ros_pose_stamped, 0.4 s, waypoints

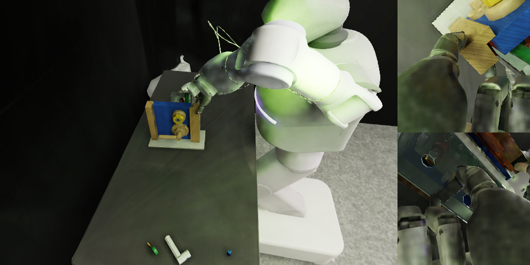R 482 -142 113, 11 92 -37, -99 13 3, 39, tips -53 -67 200, -51 -115 200, -29 -73 101, -9 -76 96, 11 -84 87. L 414 -21 206, 51 11 -85, 8 -99 -9, 46, tips -49 69 198, -49 126 197, -23 80 98, -2 81 92, 15 86 84. Camera 364 727 826, 4 -70 -72, -100 -5 0
right_pose: {position: {x: 0.4819, y: -0.1420, z: 0.1126}, orientation: {x: -0.539, y: 0.627, z: 0.380, w: 0.415}}
right_gripper: {position: 0.0388}
right_thumb: {thumb_x: -0.0528, thumb_y: -0.0668, thumb_z: 0.2001}
right_index: {index_x: -0.0511, index_y: -0.1153, index_z: 0.1996}
right_middle: {middle_x: -0.0291, middle_y: -0.0734, middle_z: 0.1008}
right_ring: {ring_x: -0.0089, ring_y: -0.0765, ring_z: 0.0959}
right_little: {little_x: 0.0106, little_y: -0.0845, little_z: 0.0870}
left_pose: {position: {x: 0.4143, y: -0.0205, z: 0.2061}, orientation: {x: -0.961, y: -0.025, z: -0.269, w: 0.052}}
left_gripper: {position: 0.0461}
left_thumb: {thumb_x: -0.0488, thumb_y: 0.0694, thumb_z: 0.1977}
left_index: {index_x: -0.0488, index_y: 0.1259, index_z: 0.1973}
left_middle: {middle_x: -0.0231, middle_y: 0.0799, middle_z: 0.0981}
left_ring: {ring_x: -0.0023, ring_y: 0.0811, ring_z: 0.0924}
left_little: {little_x: 0.0149, little_y: 0.0858, little_z: 0.0840}

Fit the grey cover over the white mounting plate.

right_pose: {position: {x: 0.4819, y: -0.1378, z: 0.1125}, orientation: {x: -0.539, y: 0.627, z: 0.379, w: 0.416}}
right_gripper: {position: 0.0000}
right_thumb: {thumb_x: -0.0531, thumb_y: -0.0660, thumb_z: 0.2003}
right_index: {index_x: -0.0512, index_y: -0.1154, index_z: 0.1996}
left_pose: {position: {x: 0.4152, y: -0.0200, z: 0.2062}, orientation: {x: -0.961, y: -0.030, z: -0.270, w: 0.051}}
left_gripper: {position: 0.0367}
left_thumb: {thumb_x: -0.0478, thumb_y: 0.0716, thumb_z: 0.1972}
left_index: {index_x: -0.0479, index_y: 0.1233, index_z: 0.1969}
left_middle: {middle_x: -0.0231, middle_y: 0.0800, middle_z: 0.0980}
